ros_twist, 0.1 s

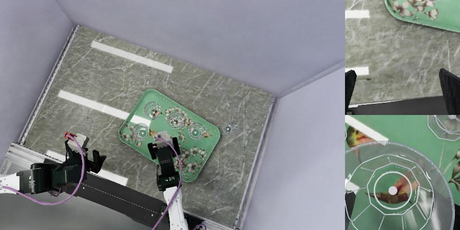R 302 -112 64, 63 41 -66, 55 -83 1, 79. L 169 129 216, 68 -14 -71, 0 -98 20, 86. Camera 281 -163 1121, 16 6 -99, 35 -94 0

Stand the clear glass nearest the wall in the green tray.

right_twist: {linear: {x: 0.001, y: -0.003, z: -0.030}, angular: {x: 0.00, y: 0.00, z: 0.00}}
right_gripper: {position: 0.038}
left_twist: {linear: {x: 0.000, y: 0.000, z: 0.000}, angular: {x: 0.00, y: 0.00, z: 0.00}}
left_gripper: {position: 0.086}
